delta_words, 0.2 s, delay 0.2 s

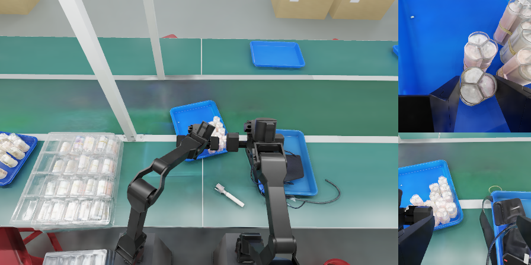R 192 672 432, 1 65 76, 100 0 -2, 86. L 7 886 546, 2 77 64, 100 0 -4, 30. Camera 950, 1 83 56, 100 -1 0

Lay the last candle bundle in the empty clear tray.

R right 0 L left 11 up 65 near 3 tipnear 1 ccw 3 tipright 3 close 30
